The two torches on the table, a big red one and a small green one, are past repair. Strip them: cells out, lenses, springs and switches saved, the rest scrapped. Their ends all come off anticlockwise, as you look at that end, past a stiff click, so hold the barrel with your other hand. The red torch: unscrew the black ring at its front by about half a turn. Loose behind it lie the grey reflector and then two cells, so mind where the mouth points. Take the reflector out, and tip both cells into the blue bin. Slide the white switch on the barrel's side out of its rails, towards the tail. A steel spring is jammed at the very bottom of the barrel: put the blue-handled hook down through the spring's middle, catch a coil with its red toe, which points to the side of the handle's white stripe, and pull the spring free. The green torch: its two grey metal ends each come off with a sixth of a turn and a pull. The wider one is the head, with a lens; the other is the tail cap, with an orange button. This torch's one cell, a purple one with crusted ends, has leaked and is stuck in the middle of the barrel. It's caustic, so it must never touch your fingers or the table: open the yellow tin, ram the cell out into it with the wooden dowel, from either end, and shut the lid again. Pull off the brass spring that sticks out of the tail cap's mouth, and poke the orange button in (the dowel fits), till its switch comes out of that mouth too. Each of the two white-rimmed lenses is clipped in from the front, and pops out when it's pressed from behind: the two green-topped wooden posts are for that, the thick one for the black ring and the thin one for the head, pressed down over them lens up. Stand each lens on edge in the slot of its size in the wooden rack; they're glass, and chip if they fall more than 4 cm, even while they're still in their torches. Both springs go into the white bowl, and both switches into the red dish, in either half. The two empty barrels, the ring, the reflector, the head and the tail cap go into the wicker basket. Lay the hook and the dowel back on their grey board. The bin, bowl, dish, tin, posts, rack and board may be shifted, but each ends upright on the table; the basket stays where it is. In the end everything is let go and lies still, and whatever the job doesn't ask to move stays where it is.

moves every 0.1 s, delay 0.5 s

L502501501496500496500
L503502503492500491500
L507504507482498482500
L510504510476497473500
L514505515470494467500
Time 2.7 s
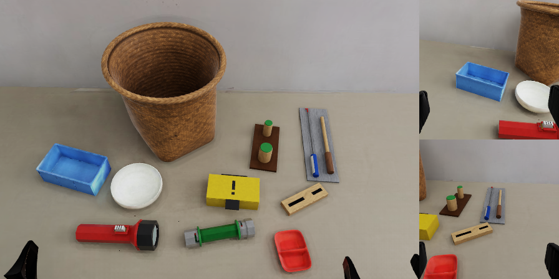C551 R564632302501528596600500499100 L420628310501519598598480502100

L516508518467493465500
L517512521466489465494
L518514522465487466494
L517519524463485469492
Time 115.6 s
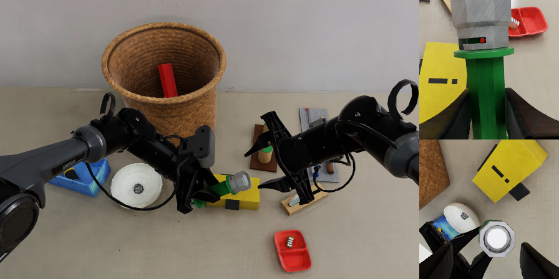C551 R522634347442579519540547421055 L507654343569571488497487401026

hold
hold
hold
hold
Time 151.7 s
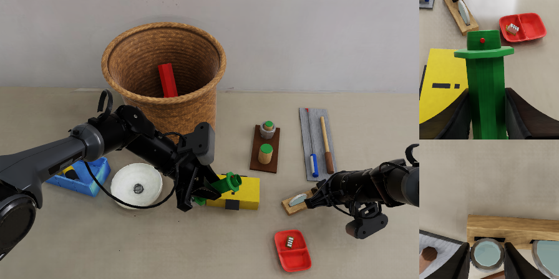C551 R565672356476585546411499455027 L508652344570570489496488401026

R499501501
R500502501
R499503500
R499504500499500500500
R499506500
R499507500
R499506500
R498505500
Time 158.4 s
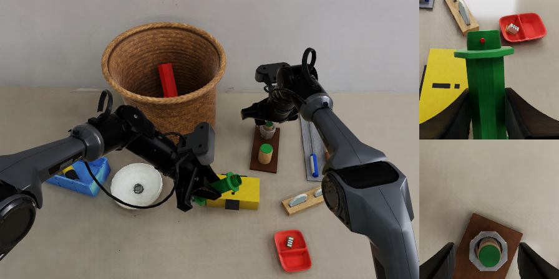C551 R537663402495593537598498518051 L508652344570570489496488401026

hold
hold
R501509500
R501516499
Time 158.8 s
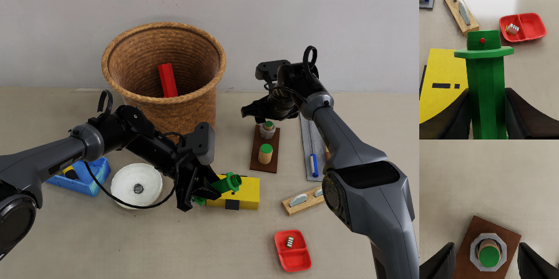C551 R537662402495592538598498518051 L508652344570570489496488401026

R501524499
R501529501
R500525502
R500522502
R500518501
R500514500
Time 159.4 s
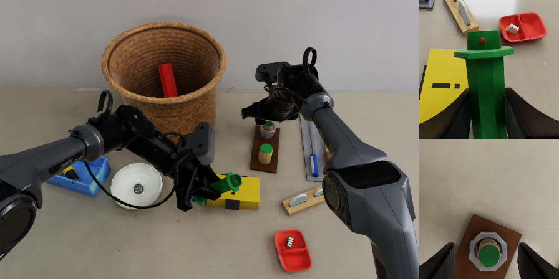C551 R537664402496593538598498518051 L508652344570570489496488401026

R500511500
R500510500
R500509500499500499492
R500509500499500499492
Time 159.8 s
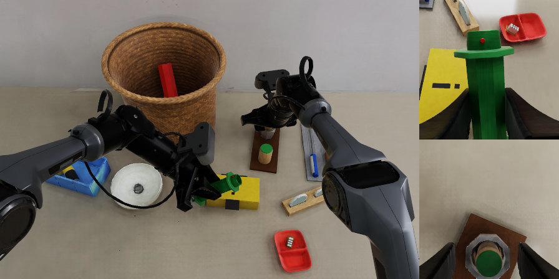C551 R537669402495592539598497518051 L508652344570570489496488401026

R500508500499500500460
R499503500500500500460
R499500501501500500464
R499500501501500500464
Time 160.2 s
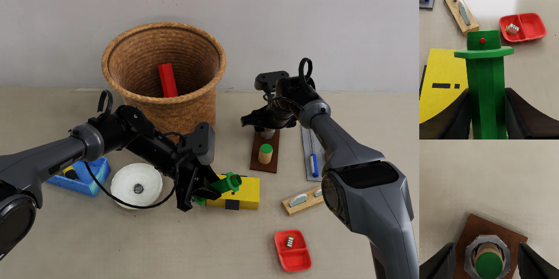C551 R537670402495592538598497518050 L508652344570570489496488401026

R499500500500500500464
hold
R500491500
R500481500
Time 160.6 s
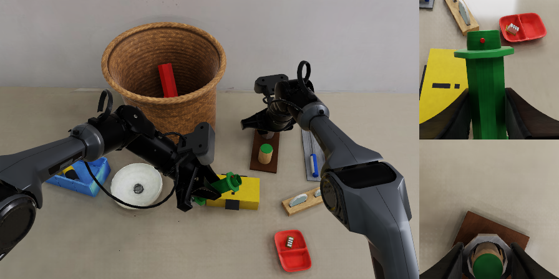C551 R538672402496593537598497518037 L508652344570570489496488401026

R500467500
R501454499
R500450499502500501490
R499451499503499501490
R496446501507497502490
R493439501511495503490
R489426500514493506490
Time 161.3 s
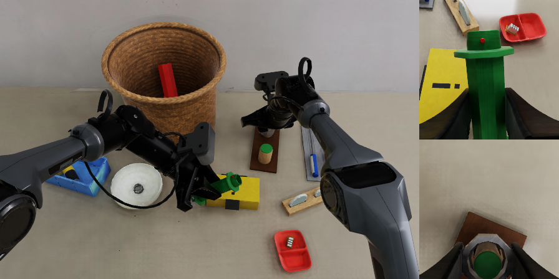C551 R538669402496593537598497518037 L508652344570570489496488401026

R485418500517492509490
R481415498517491513490
R479415496517491515490
R474418494517490516490
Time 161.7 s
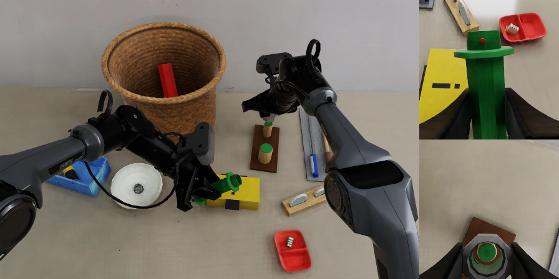C551 R537655403495591541598496519037 L508652344570570489496488401026

R469421492517489517490
R457430491518486516490
R448437491518484515490
R436454490518483511490
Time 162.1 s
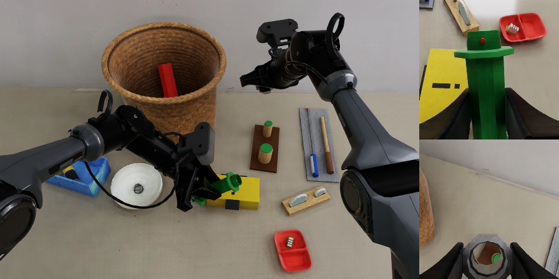C551 R531630403483581556596501528037 L508652344570570489496488401026

R425467489518483508490
R421485488518484504490
R423501489516486500490
R437519491510490496490
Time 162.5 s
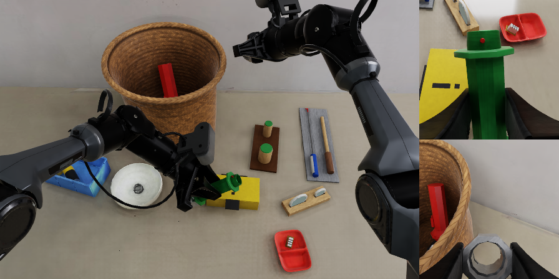C551 R521607402463565566591511541037 L508652344570570489496488401026

R450528493505492494490
R472531496499496492490
R489530500495498490490
R499525501492500490490
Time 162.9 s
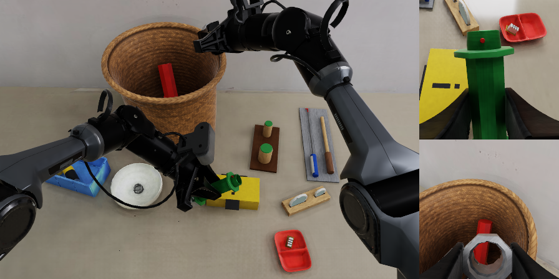C551 R497599399446548569581507558037 L508652344570570489496488401026

R503524499490500490490
R503515498493500494490
R501507497496500497490
R500500497
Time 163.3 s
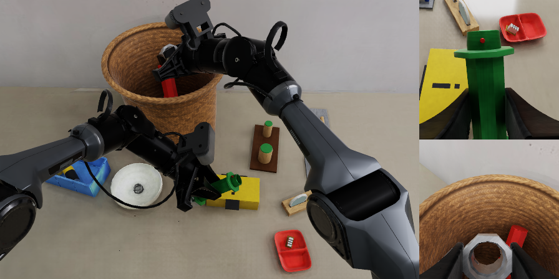C551 R480610397443549566575499566037 L508652344570570489496488401026

R500496497
R500495497
R500495497
R500495497
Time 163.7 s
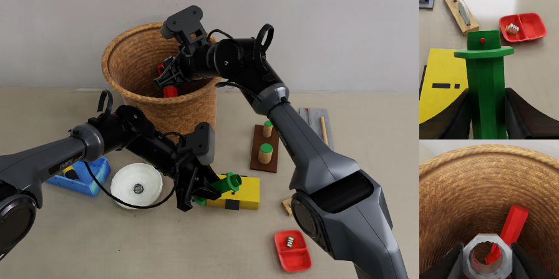C551 R480618398448560561575497566037 L508652344570570489496488401026

R500495498
R500495499
R500495499
R500496500
R500498500
hold
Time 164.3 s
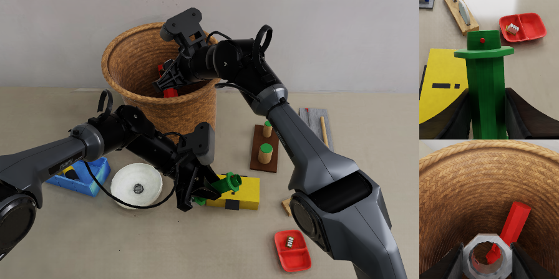C551 R480618397449561561575497566037 L508652344570570489496488401026

hold
hold
R500500500500500500518 L498500501496495501490
R500500500500500500518 L497501503493489502490
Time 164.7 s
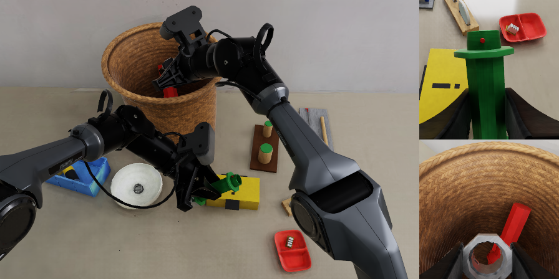C551 R480617397448561561575497566037 L508652344570570489496488401026

R500491499503500503515 L492504505484478503490
R499481499506500506500 L486508507477469504490
R494470488509498507500 L481512505470463504490
R489462477510496508500 L478514505467460503490
R485469455505494502500 L476513503465460501490
R482478438500494496500 L476511501464460498490
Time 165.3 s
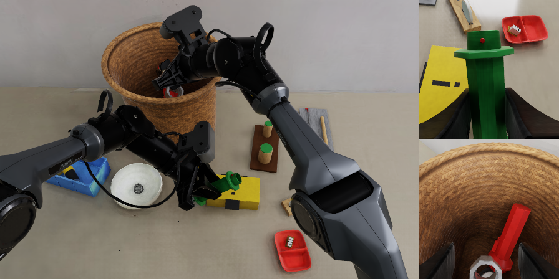C551 R480617397448560561575497566053 L508653344570571490503483402026

R491497429492497490500 L478507499463461495490
R504512428487501486500 L479504498463462493490
R523534435481508483500 L480500499462463490490
R538549444478514481500 L482496498462464488490
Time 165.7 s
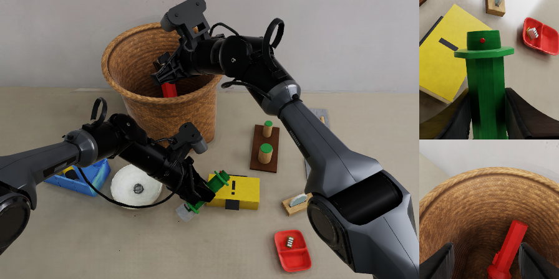C551 R479607392444552564574496567053 L502658346568573494541455420026

R544559450477517481500 L484491499462465485490
R545563451478516480500 L486487500463466483490
R542561448480512479500 L488483503463466481490
R539557443482509478500 L490480505464466479490
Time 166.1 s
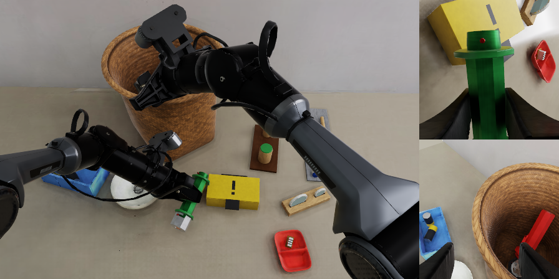C551 R475602368446561558570494571053 L495662346572569496565431469026

R533551448485505480500 L502480505467470485490
R527547455487503482500 L513482505470473490490
R515538476491501487500 L521487502478482497490
R507531494495501491500 L524493497485489503490
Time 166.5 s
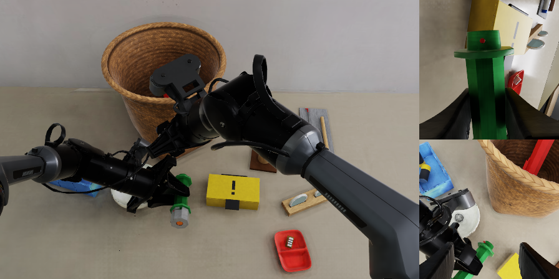C551 R488618350469582548580495559053 L489661347581559501556422528026

R503521502497501495500 L516496496492496503490
R502517502498501496500 L508495498497499502490
R502512501 L502495499
R501510501 L500495499
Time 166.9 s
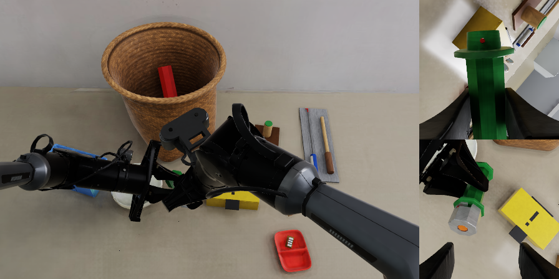C551 R496632334489593535581488557053 L489657350585551512529434570026

R501510500 L500495500
R501510500 L500495500
R501508500 L500496500
R501506500 L500497500
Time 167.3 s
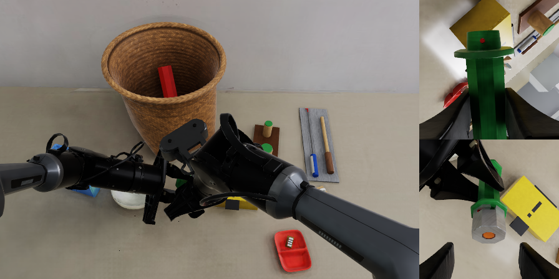C551 R497636333493594533581486557053 L494657348583555512526443578026

R501503500
hold
hold
hold
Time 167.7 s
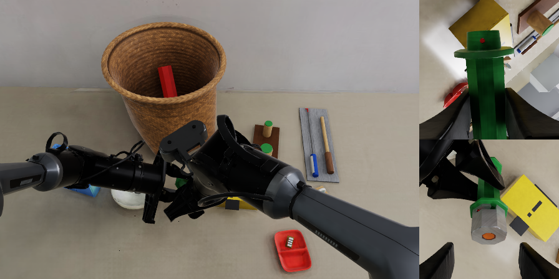C551 R497637333494594533581486556053 L494657349583555512526443578026

R498501504
R495502509
R493506512
R493507514
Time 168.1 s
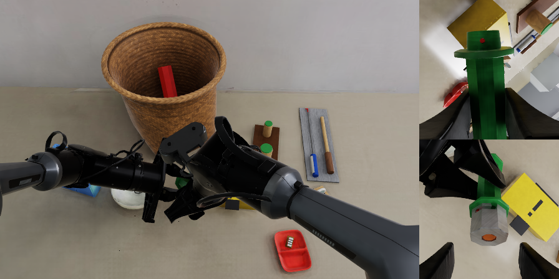C551 R497639333495594532581485557053 L494656349583555512527443577026

R495508513
R497508512
R498503509
R499499507
R500497505
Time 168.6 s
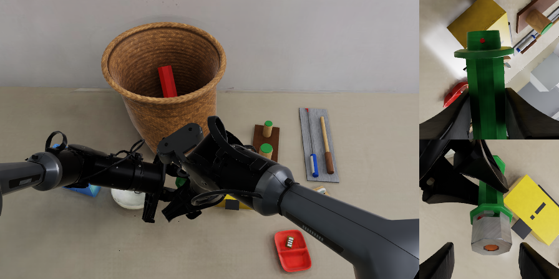C551 R496641335496595531581485557053 L494656349583555512527443577026

R501496505
R501496505501500502486
R500496504501500501487
R500497502500500501460
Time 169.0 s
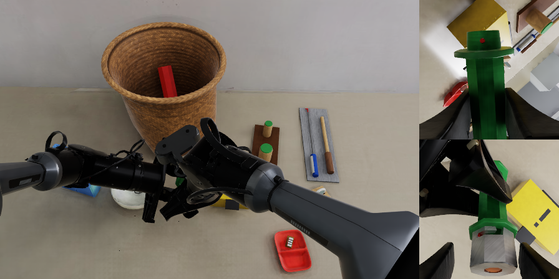C551 R495645337496595531581485557053 L494656348583555512527443577026

R499498500500500501460
R500499499500500501468
R500499499499500501468
R500499499499500501468
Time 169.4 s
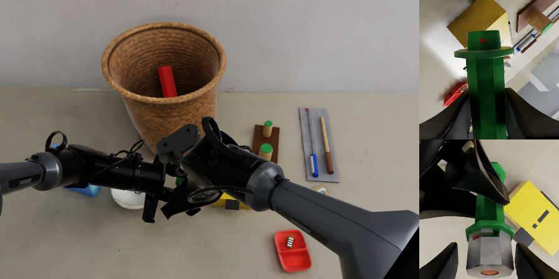C551 R495645338495595532581485556044 L494656348583555512527443577026

hold
hold
R500499500503496496490
R500499500505492491490
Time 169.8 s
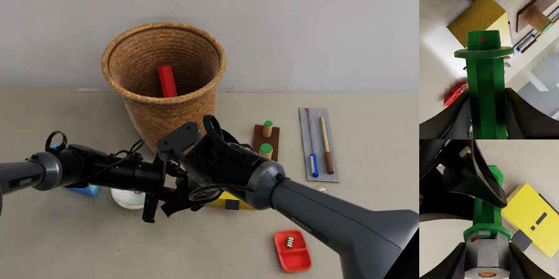C551 R495644338495595532581485557033 L494656348583555512527443577026

R500499500509485485490
R501499500511481480490
R502500501513478478490
R502500501513477476490 L500502499
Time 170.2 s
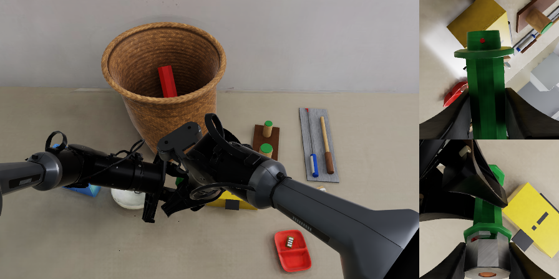C551 R495644338494595532581486557033 L494656348583555512527443577026

R502500501513476476490 L499502499
R502500501513476476490 L499502499
R501500501513477476490 L500502499
R501500501514477476490 L500502499
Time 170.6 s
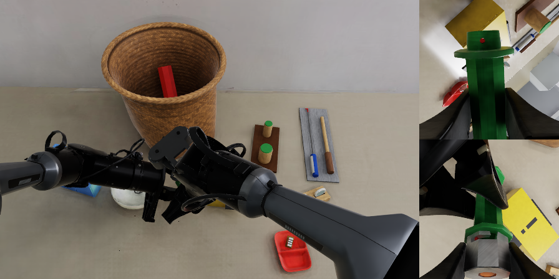C551 R495644338500593537573474563033 L494655349583555512527442577026

R501500501513478477490
R501500501511480479490
R500500500509484483490
R499501500507486486490
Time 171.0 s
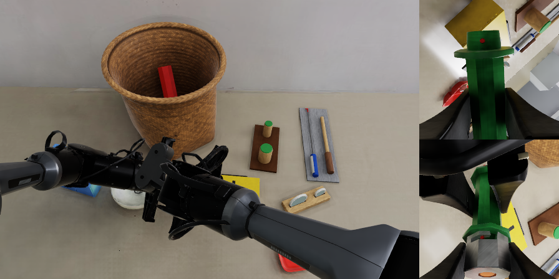C551 R496644339512584552545449573033 L495655349583555512527442577026

R499500499506490490490
R499500499505492492490
R500498497503495495490
R502496495502497496490
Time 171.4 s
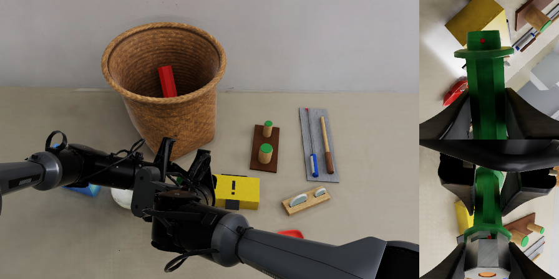C551 R497644339517574565514433573033 L495655348583554512527442577026

R504491491502498498490
R506487487502498498490
R509483484 L499501501
R511482483 L498502502
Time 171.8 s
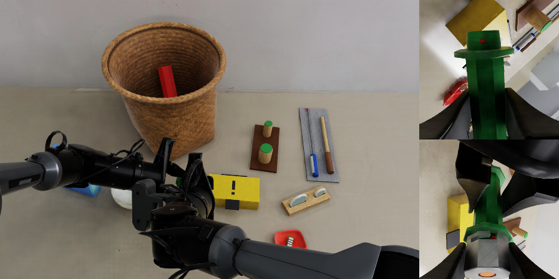C551 R497644339517569570499429570033 L495655348583555512527442577026

R508487488 L499501501
R507494492
R506499496
R505500497
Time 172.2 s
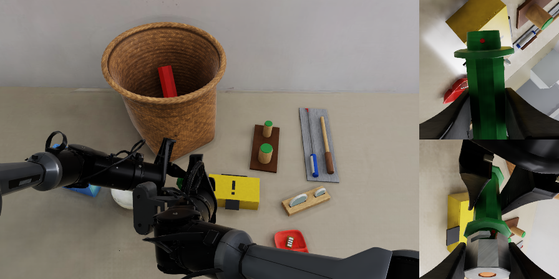C551 R498642337515568571498428570033 L495655348583554511527442577026

R504500497
R504499497
R504500497
R503500498
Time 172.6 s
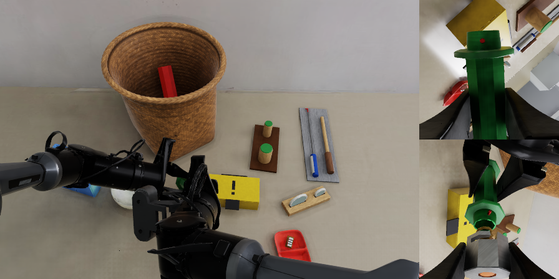C551 R498638333514568572496427569033 L495656348583555512527442577026

R501499500
hold
hold
hold
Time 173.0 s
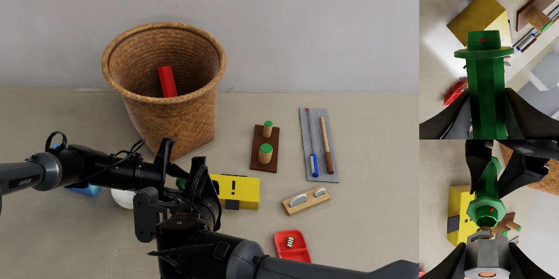C551 R499638333515567572496427569033 L495656348583555512527442577026

hold
L494502496504503504490
L488504492507506509490
L474511482514515520490
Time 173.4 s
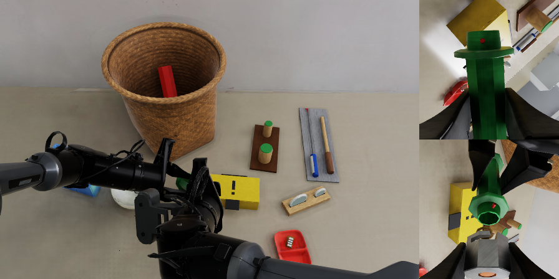C551 R500639332516567572495428569033 L495656348583555512527442577026

L462516474520523528490
L454520467523531532490
L451521464523536533490
L448519465522539533490
L445517468522540533490
L440514474521540533490
